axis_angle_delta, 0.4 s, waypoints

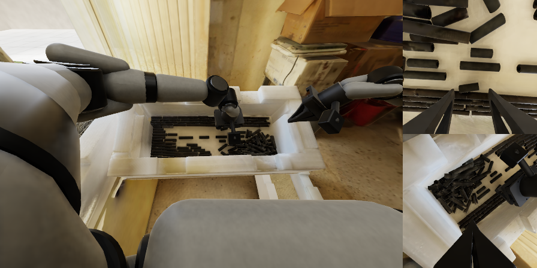R 399 -223 107, 21 48 -85, 34 78 52, 0. L 489 -35 -10, 36 4 -93, -12 99 -1, 49. Base. Camera 62 61 386, 70 0 -72, 1 -100 0

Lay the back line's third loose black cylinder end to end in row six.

right position: 0.0 0.0 0.0; rotation: 0.96 0.07 -0.25 0.1
left position: 0.6 0.1 -1.1; rotation: -0.24 -0.48 0.84 0.5; gripper: 5.0
base: 0.0 0.0 0.0
